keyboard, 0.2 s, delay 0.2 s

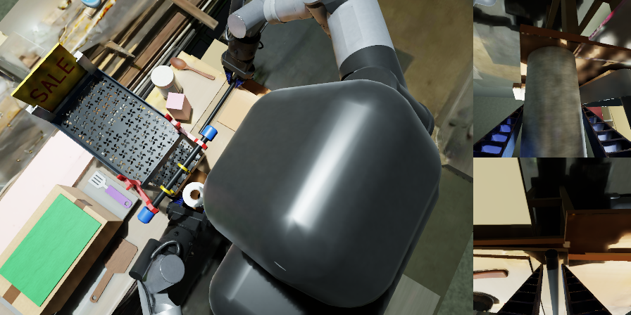R -12 944 453, -16 97 -18, 83 3 -55, 28. L -125 903 38, 21 71 68, -96 2 28, 76. Camera 950, 0 98 18, 100 0 0

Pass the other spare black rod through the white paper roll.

R> f1 x28 L> x41
